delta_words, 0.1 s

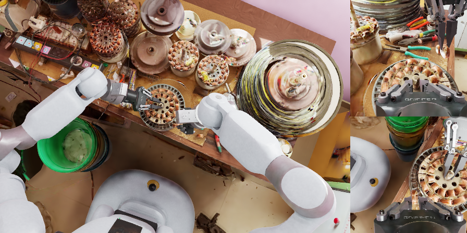R 19 1241 125, -35 94 -2, -8 0 100, 13. L -41 1271 202, 76 64 -12, -16 0 -99, 15. Camera 1351, 1 99 12, 100 -1 0

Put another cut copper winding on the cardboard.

R right 23 down 11 near 8 ccw 3 tipleft 1 close 13 L right 0 close 15
